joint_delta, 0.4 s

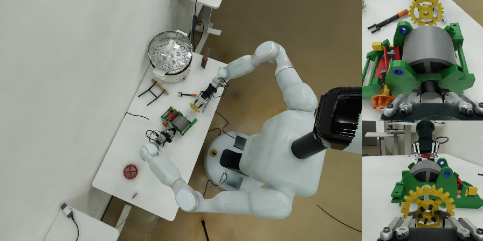R joints -5 33 -85 67 70 46 -38, 447 -195 58, 34 90 -28, 93 -35 0, 35. L joints -1 -67 56 -44 -27 -17 69, 527 15 51, -22 -67 -71, -93 37 -7, 28. Camera 390 213 1336, 9 -21 -97, -93 -37 0

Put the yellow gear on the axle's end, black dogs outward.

R441515577483483491496465 L500500500500500500500472
